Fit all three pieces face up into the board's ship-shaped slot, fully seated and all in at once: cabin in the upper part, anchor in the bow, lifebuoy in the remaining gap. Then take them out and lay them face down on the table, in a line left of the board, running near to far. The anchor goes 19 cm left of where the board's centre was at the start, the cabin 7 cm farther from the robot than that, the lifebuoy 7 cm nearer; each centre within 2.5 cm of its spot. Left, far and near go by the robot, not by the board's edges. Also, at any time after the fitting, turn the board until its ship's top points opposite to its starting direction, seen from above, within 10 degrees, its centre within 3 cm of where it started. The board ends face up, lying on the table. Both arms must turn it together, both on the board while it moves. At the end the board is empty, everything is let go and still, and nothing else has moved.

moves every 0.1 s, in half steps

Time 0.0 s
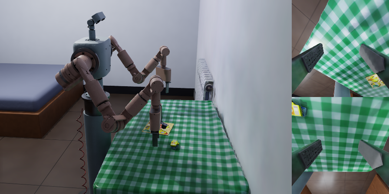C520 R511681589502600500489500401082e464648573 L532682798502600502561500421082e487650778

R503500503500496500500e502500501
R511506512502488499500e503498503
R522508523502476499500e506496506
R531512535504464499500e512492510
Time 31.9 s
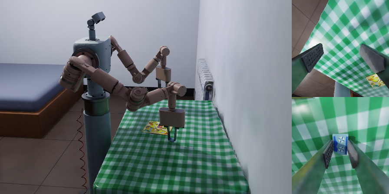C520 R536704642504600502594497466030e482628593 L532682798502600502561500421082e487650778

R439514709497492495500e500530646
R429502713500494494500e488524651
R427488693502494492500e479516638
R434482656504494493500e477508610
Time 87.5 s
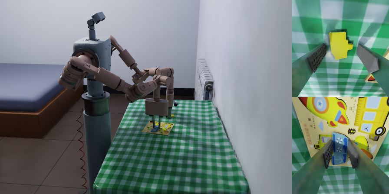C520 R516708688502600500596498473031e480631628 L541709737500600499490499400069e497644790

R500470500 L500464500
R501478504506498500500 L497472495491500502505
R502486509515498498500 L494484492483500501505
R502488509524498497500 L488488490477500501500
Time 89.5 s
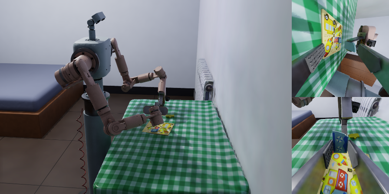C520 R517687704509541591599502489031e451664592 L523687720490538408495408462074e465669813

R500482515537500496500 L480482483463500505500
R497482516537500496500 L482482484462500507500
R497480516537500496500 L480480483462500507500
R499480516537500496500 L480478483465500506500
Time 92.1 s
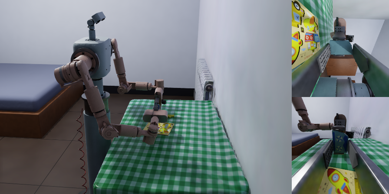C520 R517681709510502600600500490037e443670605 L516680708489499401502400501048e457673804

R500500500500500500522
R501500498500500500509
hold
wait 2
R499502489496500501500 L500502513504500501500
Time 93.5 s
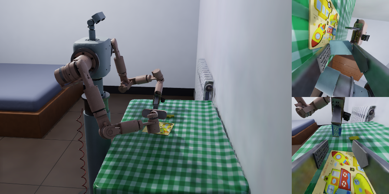C520 R516687700510536593599506487052e447666589 L513686718484534407513408464048e461670816

R500510485479500500500 L494512513521504500500
R500508485481500501505 L496510513521504500500
R498516480471502506505 L492516519532506505500
R500508487481500501500 L496510513521506500500
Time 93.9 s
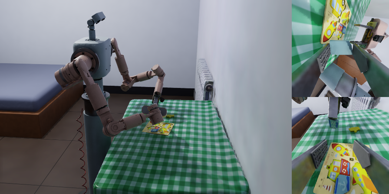C520 R516689697509551586599506485056e453661585 L512689721480550416513416447048e467667818

R500508487481500501500 L498510514519504499500
R497516482471502506500 L492518519530506505500
R502508488481500501500 L496510513520506502500
R502508488481500501500 L496508513520506498500
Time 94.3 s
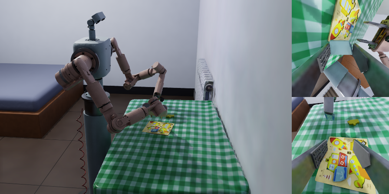C520 R515692693509564576598507483056e459657584 L510692724476563426513426433048e473663818

R497516482472502504500 L492516520532506499500
R499508489481500501500 L496510513521506498500
R501506490481502501500 L496510513520506496500
R497514482471504506500 L494516519529508494500
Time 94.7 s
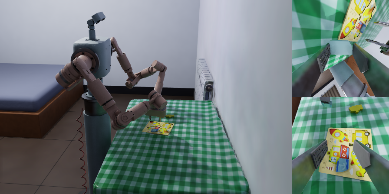C520 R514695690507577564598507480056e464652586 L509695728474576441509441420048e479660817

R497508489479500502500 L496510513521506494500
R501506490481500501500 L497510511521506494500
R499514483472502504500 L492516519530508492500
R499508489480502502500 L496508513521506494500
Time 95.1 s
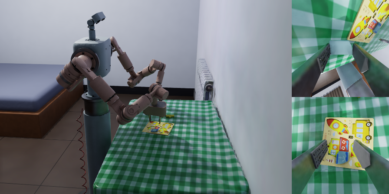C520 R514697687507586550597505478056e471647592 L508698731476587456502456410048e484656813

R499506489480502502500 L496510513519506491500
R497514482472504504500 L492516519529506488500
R500504492481500501500 L495508511517504491500
R500504492481500501500 L497508510516504488500e512490493
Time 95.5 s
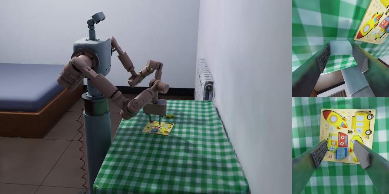C520 R513699684505593535597504475056e475642598 L507700734481594471497470405048e487654809

R499512483474504505500 L495514515524504482500e513492485
R499508489480502502500 L497510511519504487500
R498506493483502501500 L497506510516502488500
R498510487479502502500 L496510513519502485500
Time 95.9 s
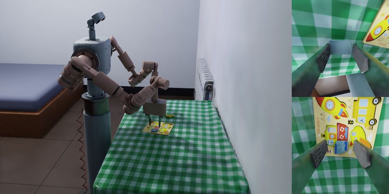C520 R513702681504598520596502472056e478638604 L506703738491599485494485401048e489654806

R499508489479502502500 L495510511519504487500e488516463
R500504494487502502500 L496510507511504491500e479524466
R499502498493500502500 L496512501505502497500
R499504498494500500500 L498514501502500499500
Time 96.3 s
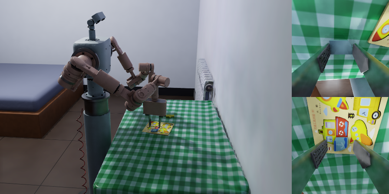C520 R513703680503599511596501471056e480636610 L506704739497600493491492401048e486656801

R499502498494502500500 L499512502503500497500e480520483
R499502498 L498510501e475522478
R501502498496500501500 L494510498502500499500
L498508499
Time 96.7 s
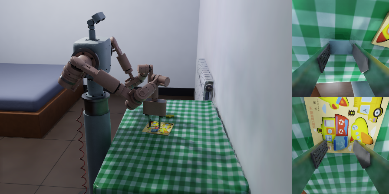C520 R513703679502600507596500470056e480635612 L505706739498600495491495401048e483659799

R501500498496500499500 L499508502
R499502498 L499508502502500499500e479518479
R499502498498500501500 L499506502e475520474
R501502498498502501500 L497506497
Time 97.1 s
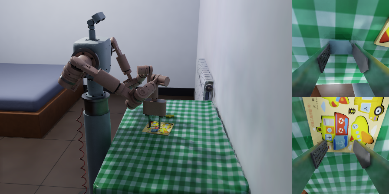C520 R513704679502600505596499470056e481635613 L505708740499600496490496401048e480662796

R500500500496502501500 L498506499502500499500
R500500500 L499504502
R500500500 L498504499e482512484
R499502498 L500506500e479514481
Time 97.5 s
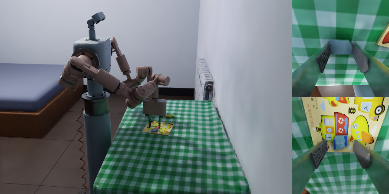C520 R513704679502600504595499470056e481634614 L505709740500600497489498401048e479663795

R499502498498500499500 L496506499500498500500
R501502498 L498504499502500499500
R501502496496500501500 L499504502
L500504500
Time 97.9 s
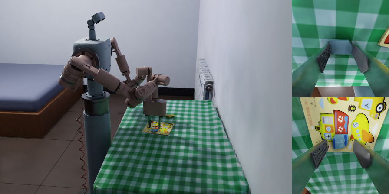C520 R512704678502600502595499470056e481634615 L505710740501600498490498401048e477664793

L500506500e485510489
R499500498 L499504502502500499500e483510487
hold
hold
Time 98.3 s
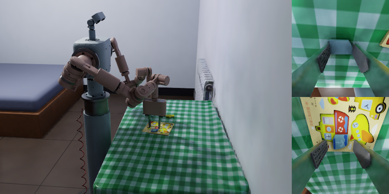C520 R512704678502600501595499470056e481633615 L505710740501600499490499401048e475665791

hold
hold
R500512500e500498506
R501532504498500501500e500500506
R501534504e500498506
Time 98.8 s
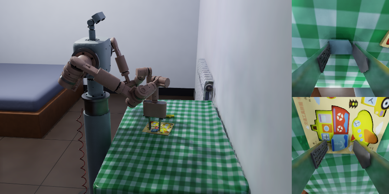C520 R513708678502600500595499470056e481633616 L505710740501600499490499401048e475665791

R499518502e499500502
hold
hold
hold
hold
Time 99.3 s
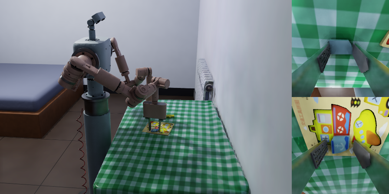C520 R513709678501600500595499470056e481633616 L505710740501600499490499401048e475665791

R500500500500498500477 L500500500500500500524
R500500500500498500477 L500500500500500500524
R500500500500500500490 L500500500500500500509
R500500500500500500495
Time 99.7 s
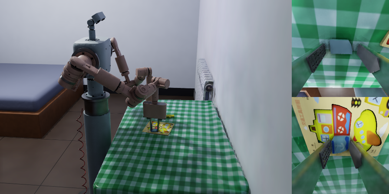C520 R513709678502600500596499471038e481633616 L505710740501600499490499401071e475665791

R500500500500500500495
R500500500500500500495
R500498500500500500505
R499498498
R499496496 L500498500
R501494496 L500494500
R501482498 L500478500
R501470498 L500464500e506494481
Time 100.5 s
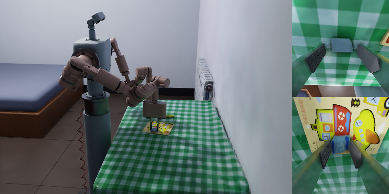C520 R512707678501600500596499471038e481633615 L505708741501600500490501401071e475665791

R503476505506500500500 L502472492493500504496e503496490
R503486511515500498500 L504486487485498508500
R504490516522498496500 L506488487477496514500
R504488516526496497500 L507486485471496519500
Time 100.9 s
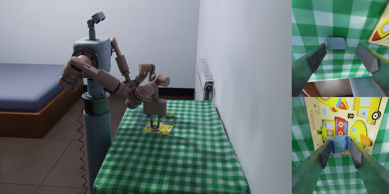C520 R513703681503599512596500472038e481634609 L505704738493599487492487401069e476664791

R503486518530496497500 L507484483471496520500
R504486520533498495500 L510482482469496520500
R502486520532498497500 L510482482467496519500e505496531
R502486520532496497500 L510482482469494520500e505496531
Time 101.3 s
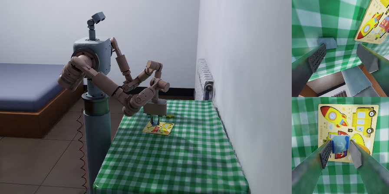C520 R514699686505593535597504476038e477640598 L507700733479591465498463407069e476664795

R504486520533496495500 L511482485469492518500
R502486520533498495500 L510482482468490517500
R502486520535498496500 L510482482468490517500
R502486520533498495500 L508482480468490515500
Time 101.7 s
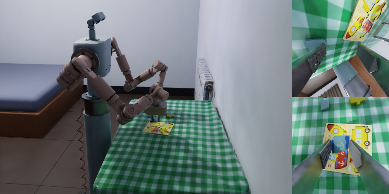C520 R515696691507581558598505480038e469647589 L509696729472577443509443419069e474665799

R502486520532498497500 L510482480467490513500
R502484520532498497500 L510482482465490512500
R502484520533500495500 L510480480464488508500
R502486521533498495500 L510480480464486502500
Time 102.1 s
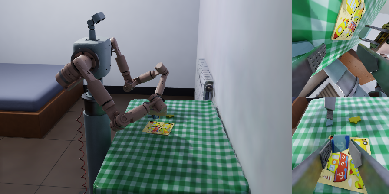C520 R516692696509564576599504485038e461655585 L511692725473558423518424437069e469668800

R500488521535498496500 L510482480465488500500
R502486521534500498500 L510482480464488502500
R502486521532500497500 L510482482463490497500
R502484521533500495500 L508482481464490493500
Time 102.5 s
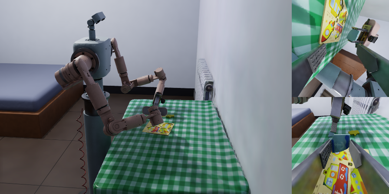C520 R516688700510544589599503488038e452662586 L513688721480536409519410461069e462671800

R501484523535500496500 L507482483468492488500
R501482523534498498500 L507484483467496484500e476510503
R501482525534498498500 L509484484467496484500e482506503
R501482525535500496500 L508484486469496484500
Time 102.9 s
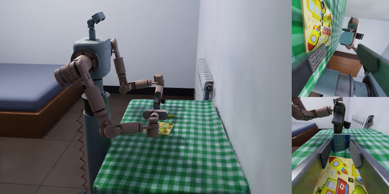C520 R517684705510520597599500490038e446667594 L515685717486514402508402484069e457673799

R501482523535500496500 L508484486467496484500
R503480526534500498500 L509482484467494484500
R501486517519500499500 L505488491481496492500
R500494506506500502500 L501496496
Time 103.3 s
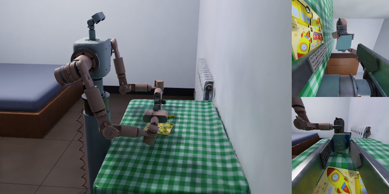C520 R517682709510502599600500490038e444670603 L516683715489499401499400502069e456674796

hold
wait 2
L500498487502502501500e502500488
L497494461504502499500e502498465
L497490455e500498460
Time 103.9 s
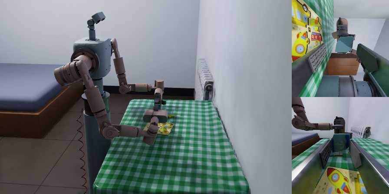C520 R517682709510502599600500490038e444670603 L516682711489500401500400500069e456673793

L497492474e500498479
L498498493
hold
hold
hold
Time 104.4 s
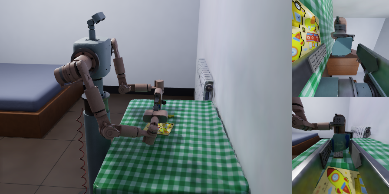C520 R517682709510502599600500490038e444670603 L516681708488499401499400501069e456673790

L500500500501500498469
L500500500501500498469
L500500500500500500488
hold
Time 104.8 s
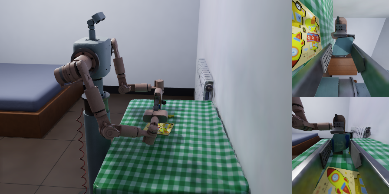C520 R517681709510502599600500490038e444670603 L516681708489500401499400500041e456673790

hold
hold
R500500500500500500522 L500500500500500500507
R500500500500500500522
R500500500500500500508
